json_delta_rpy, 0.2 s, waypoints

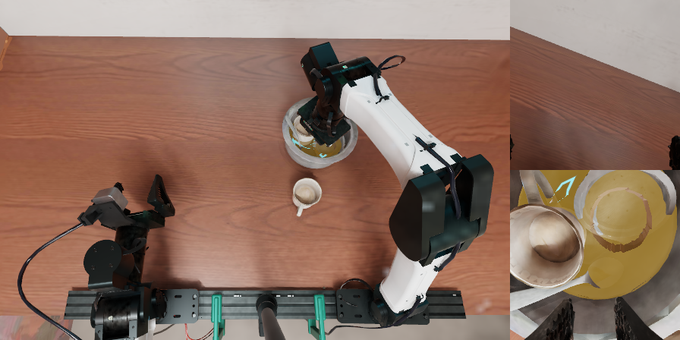R 383 -114 120, 8 2 -100, -77 -64 -7, 27. L 242 270 171, 99 3 -15, 8 -94 34, 95. Camera 65 35 785, 32 -1 -95, 0 -100 1

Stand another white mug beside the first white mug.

{"right": {"position": {"x": 12.5, "y": -7.7, "z": 8.0}, "rotation": {"roll": -0.7, "pitch": -2.0, "yaw": -1.6}}, "left": {"position": {"x": 0.0, "y": 0.0, "z": 0.3}, "rotation": {"roll": 0.0, "pitch": -0.1, "yaw": 0.0}}}
